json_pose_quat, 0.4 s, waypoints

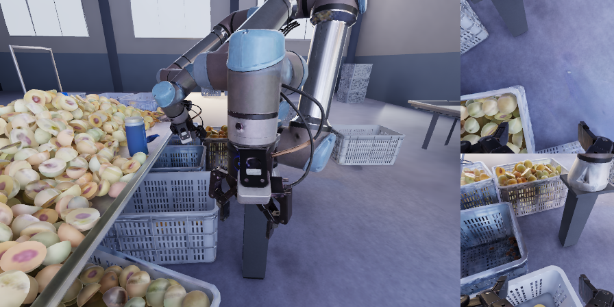R 281 48 481, -16 -64 -76, -97 24 0, 88. L 50 656 520, 1 1 -100, -89 46 -1, 87. Camera 62 991 804, 5 -92 -38, -100 -6 1
{"right": {"position": [0.281, 0.048, 0.481], "rotation": [0.274, 0.575, -0.740, 0.216], "gripper": 0.088}, "left": {"position": [0.050, 0.656, 0.520], "rotation": [0.005, -0.519, 0.855, 0.000], "gripper": 0.087}}

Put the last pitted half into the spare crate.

{"done": true}
